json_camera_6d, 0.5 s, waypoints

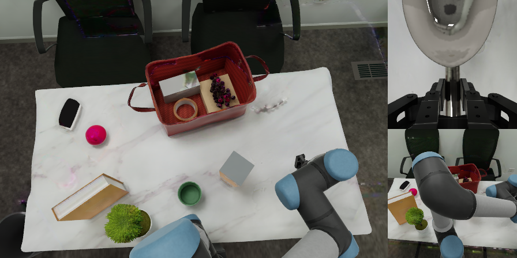R 351 160 961, 1 27 96, 29 92 -26, 18. Camera 1104, 1 -28 -96
{"arm": {"position": [0.351, 0.160, 0.961], "rotation": [0.957, -0.281, 0.072, 0.290, 0.921, -0.260], "gripper": 0.018}}

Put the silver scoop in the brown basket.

{"arm": {"position": [0.275, 0.041, 0.896], "rotation": [0.399, -0.907, 0.139, 0.917, 0.391, -0.079], "gripper": 0.000}}
